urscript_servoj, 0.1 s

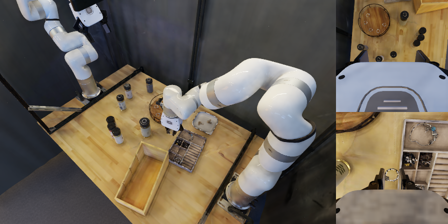R joints 175 -4 -181 43 -3 38 75, 41 -120 97, 0 1 -100, 20 -98 -1, 26. L joints -8 -56 5 56 9 85 -4, 39 278 488, 6 -41 -91, -100 -7 -3, 89. Camera -386 -436 895, 50 40 -77, 62 -79 0
servoj([3.0563, -0.0694, -3.1634, 0.7458, -0.0534, 0.6606, 1.3155]) # right
rq_move(179) # right
servoj([-0.1394, -0.9743, 0.0949, 0.9739, 0.1610, 1.4886, -0.0779]) # left
rq_move(0) # left

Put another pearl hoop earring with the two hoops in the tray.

servoj([3.1126, 0.0581, -3.1178, 0.5484, -0.0662, 0.5918, 1.6814]) # right
rq_move(210) # right
